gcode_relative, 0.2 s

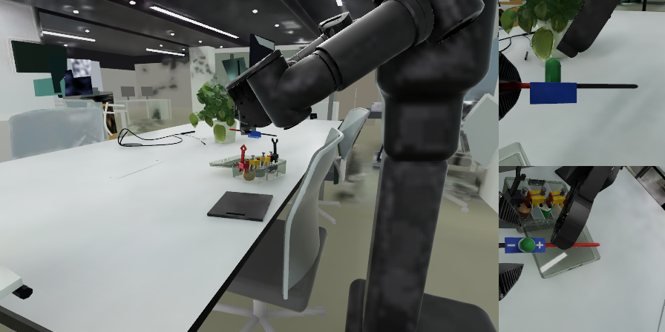R 500 -228 158, 7 77 -64, 74 -46 -48, 36. L 524 -144 135, 43 -75 -50, -26 43 -87, 6. Camera 89 833 297, 38 -89 -28, -92 -39 -1

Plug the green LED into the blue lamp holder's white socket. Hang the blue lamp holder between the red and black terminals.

T1 G91 G1 X1.9 Y8.2 Z-6.3 A0.0 B-0.2 C-0.1 S35.9
T2 G91 G1 X0.0 Y0.0 Z0.0 A0.0 B0.0 C0.0 S0.0
